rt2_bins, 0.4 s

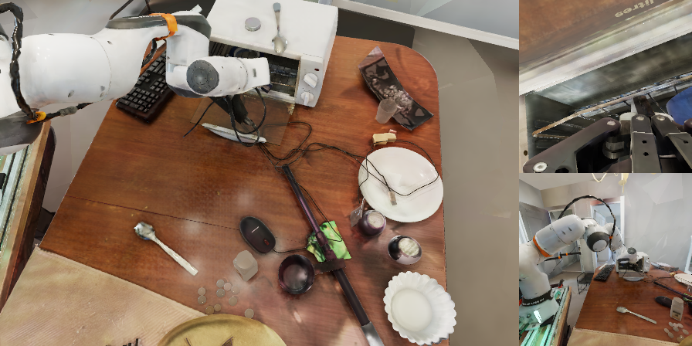R 772 342 80, 43 60 -67, -68 71 20, 0. Camera 711 -364 836, 3 45 -89, 100 -7 0

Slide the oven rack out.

0 127 125 128 128 128 128 255
